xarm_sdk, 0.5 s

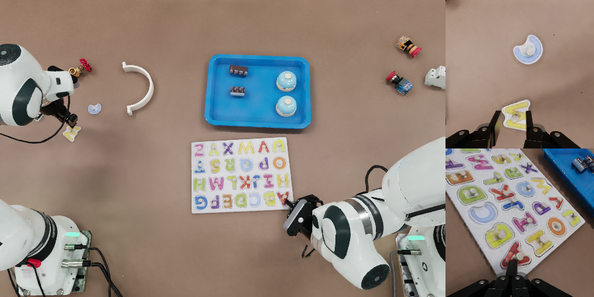R 107 -140 22, 59 35 -73, 77 -53 37, 0. L 355 542 52, 0 3 -100, -46 -89 -3, 34. Camera -110 23 1043, 35 3 -93, 1 -100 -3
right.set_servo_cartesian([107.3, -139.8, 21.7, 153.1, -35.4, 72.0])
right.set_gripper_position(3)
left.set_servo_cartesian([354.8, 541.8, 51.7, -178.3, 1.0, -27.5])
left.set_gripper_position(319)

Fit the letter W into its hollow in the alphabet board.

right.set_servo_cartesian([102.6, -143.8, 9.8, 153.8, -35.2, 71.6])
right.set_gripper_position(1)
left.set_servo_cartesian([340.0, 549.6, 41.6, -179.7, 0.2, -29.3])
left.set_gripper_position(315)
